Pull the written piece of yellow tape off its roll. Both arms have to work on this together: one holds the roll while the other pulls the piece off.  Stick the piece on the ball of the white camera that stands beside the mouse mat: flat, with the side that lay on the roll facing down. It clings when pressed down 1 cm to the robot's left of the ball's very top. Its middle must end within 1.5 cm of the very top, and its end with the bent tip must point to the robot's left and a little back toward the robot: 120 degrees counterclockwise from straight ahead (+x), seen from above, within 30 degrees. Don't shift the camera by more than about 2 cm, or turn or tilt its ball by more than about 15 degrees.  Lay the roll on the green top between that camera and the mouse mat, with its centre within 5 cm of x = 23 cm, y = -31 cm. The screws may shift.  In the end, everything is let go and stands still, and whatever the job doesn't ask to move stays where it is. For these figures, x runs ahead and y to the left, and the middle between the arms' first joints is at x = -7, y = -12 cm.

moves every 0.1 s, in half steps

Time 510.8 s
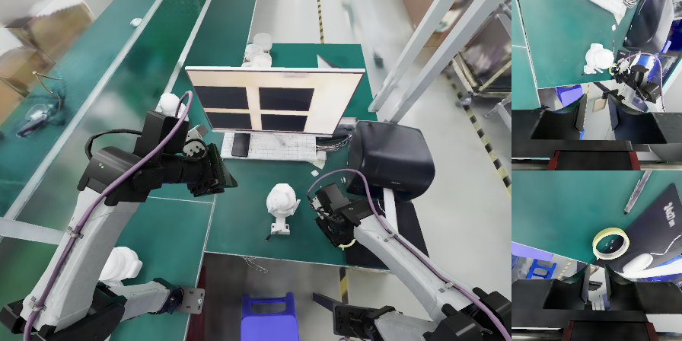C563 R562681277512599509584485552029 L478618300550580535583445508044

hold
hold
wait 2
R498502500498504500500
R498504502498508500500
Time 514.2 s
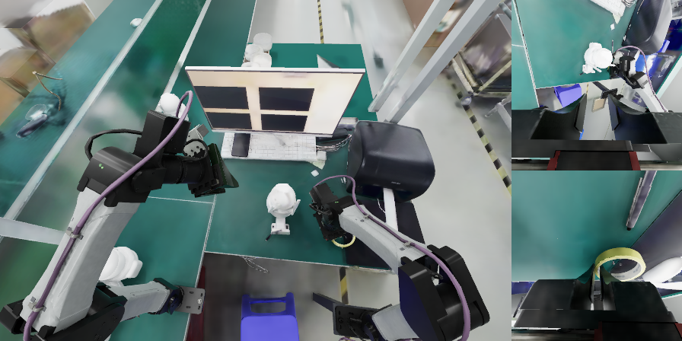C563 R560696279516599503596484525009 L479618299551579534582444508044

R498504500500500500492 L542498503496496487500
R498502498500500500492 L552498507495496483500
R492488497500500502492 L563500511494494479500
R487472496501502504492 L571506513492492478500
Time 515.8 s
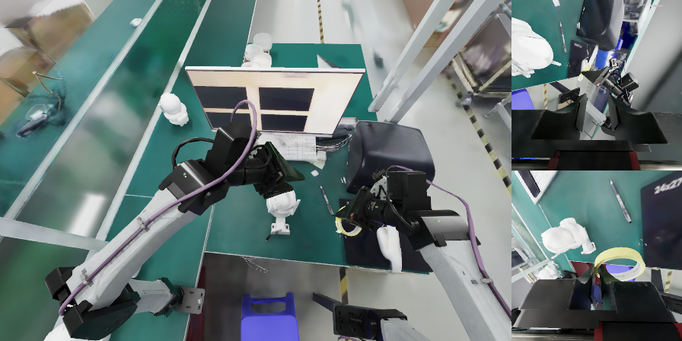C563 R556652290464581546575555462009 L522614300578555531550416522044

R476376575549554588492 L584550540492490488500
R483372582553554589492 L578552542494490491500
R494370590560554586492 L568554541495490495500
R501364594564556585492 L562548542497490495500
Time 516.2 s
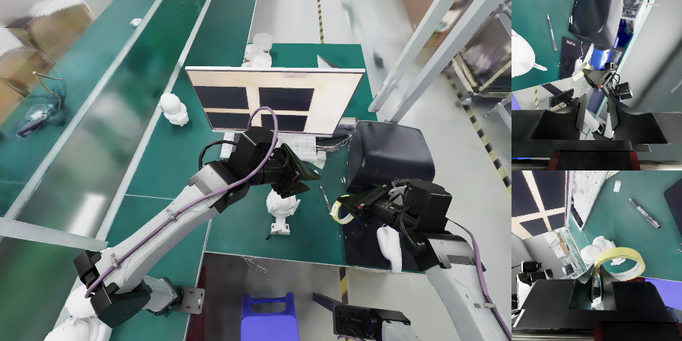C563 R557646300460558571533581452009 L532618302580552529546415527044

R506364591564550576492 L552538538501490496500
R513364584563546568492 L546534539503492496500
R516370570558538551492 L538526535504492499500
R514384555552530540492 L534524535504492499500
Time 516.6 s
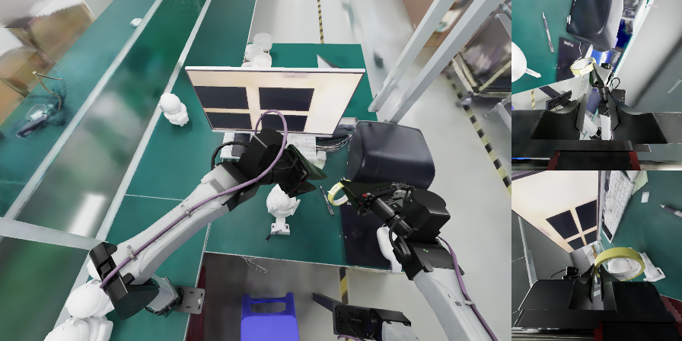C563 R560639311467534588496593462009 L536621304581551529544415528044

R508402536542518524492 L527522531504492501500
R498422520534508514492 L521524528502492500500
R492436509527500507492 L518524526502492500500
R489444504524498502492 L516526525502494502500
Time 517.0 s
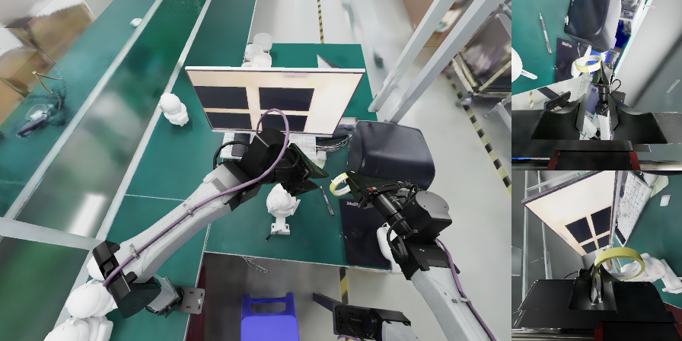C563 R561634314471525592486594470009 L537620304581550530543414528044

R487450502522496500492 L516526525502494502500
R489452502520496500492 L516528525502494502500
R490456500518496499492 L515524521502494502500
R494464501516498499492 L508514514
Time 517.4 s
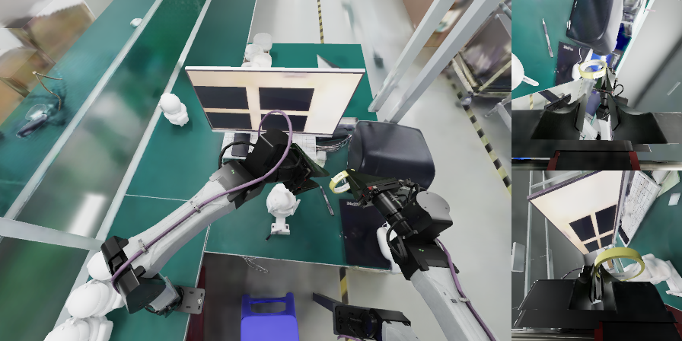C563 R560631315471521593486596474009 L539624307580552532544415528044

R494472499513498498492 L505502507
R496478497508498499492
R498488498
R501492496
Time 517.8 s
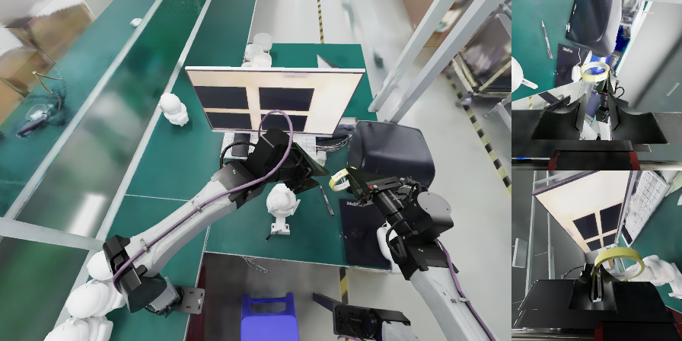C563 R560629315470517594486596478009 L539624307580551533543414528044

R501492496
R500492498
R500496498
hold
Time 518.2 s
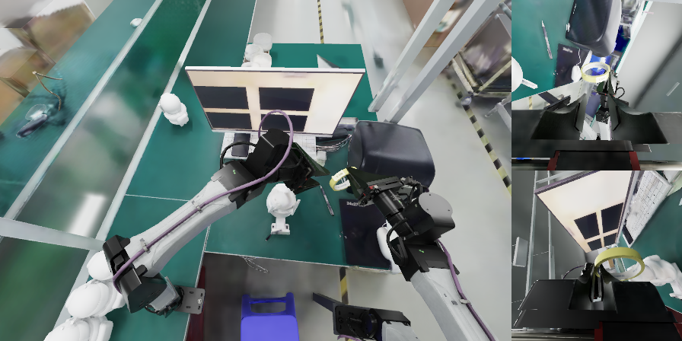C563 R560628315470517594486597478009 L539624307580551533543414528044

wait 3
L509506497498498500500
L519512497496498499500
L531518499496496499500
L533520506
L529516509498496500500
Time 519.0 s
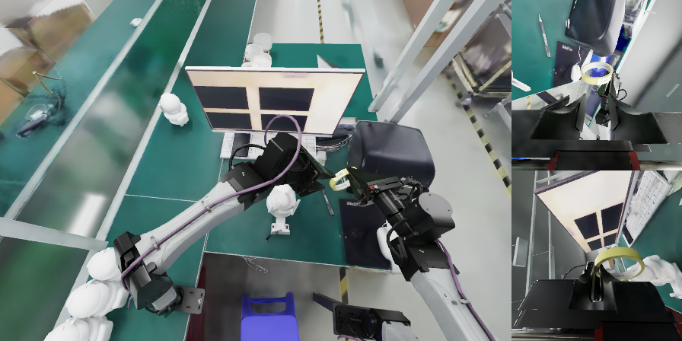C563 R560628315470517594486597478009 L544627306579552532544415530044

L522510512
L518504511498496498500
L513502508
L513504508
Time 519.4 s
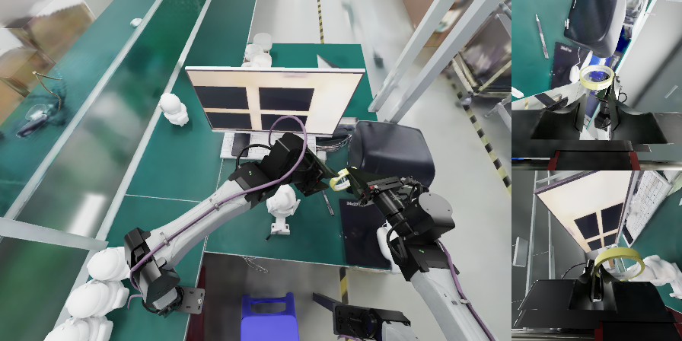C563 R560628315470517594486597478009 L547628307579552532543415532044

L513506508
L515508509
L511508508
L507504507
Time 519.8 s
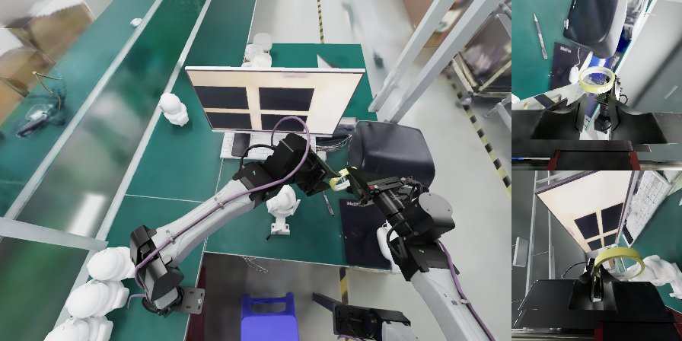C563 R560628315470517594486597478009 L549630308579552532543416532044

L503500507
L501498504
L501498504
L501500504
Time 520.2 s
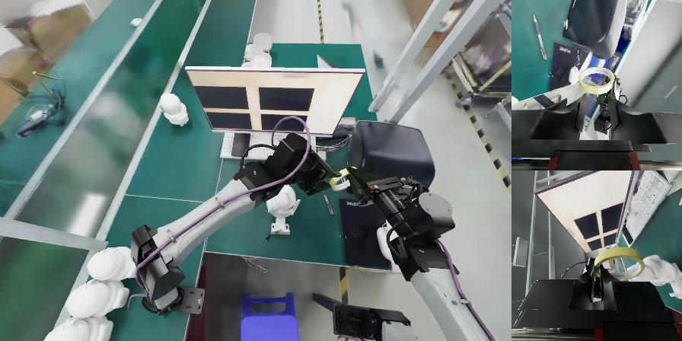C563 R560628315470517594486597478009 L549630308579552532543415532044

hold
hold
hold
hold
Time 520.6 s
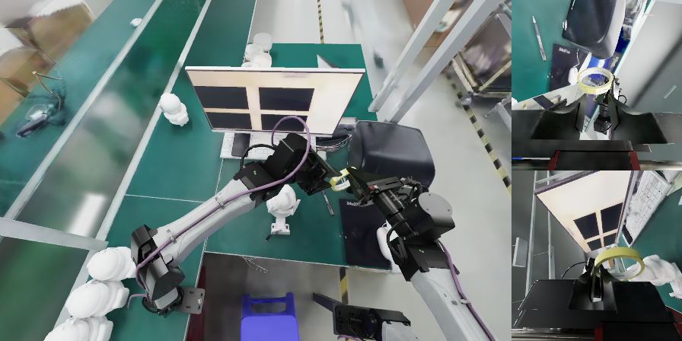C563 R560628315470517594486597478009 L549629309579551533542415532044

hold
L500502500500498500460
L498502500500498500460
L498502500500500500475
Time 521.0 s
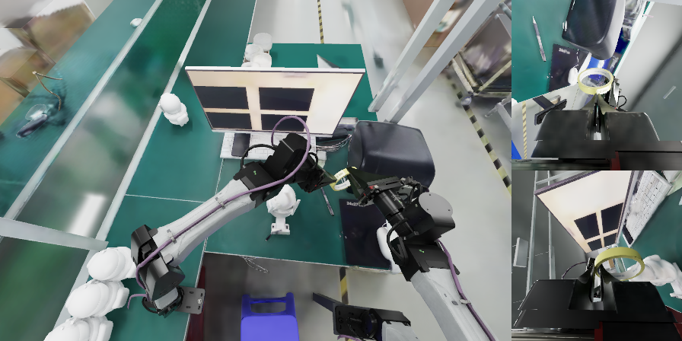C563 R560628315470517594485596478009 L549629309579551533542415532001

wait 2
L496500497
L492494497
L488488498
L480478496
L472468495
R498506498491500496492 L462462495499500504500
R495512495479502494492 L453456492
R492530488457504488492 L426454491496500513500
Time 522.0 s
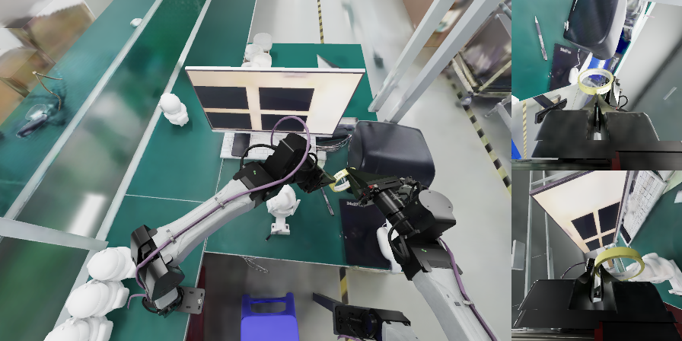C563 R559628314470522593487595473009 L548629309578553533543416533001

R491548482440506483492 L402450493492502521500
R492580474421510478492 L383462495490502531500
R496614467405512473492 L372478497489504539500
R507660463392516466492 L361502506488500545500
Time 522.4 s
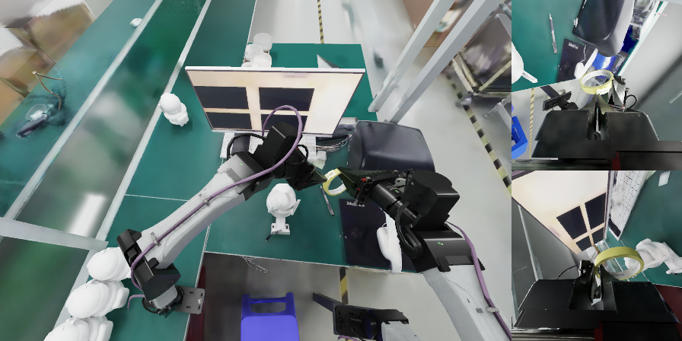C563 R551625313467544583492587451009 L539625307574561527551422537001

R516694454383518463492 L354516510487498549500
R537726444376522455492 L356528509489500551500
R559750433371526446491 L358534509489502551500
R577772422369526438491 L363532506492504547499
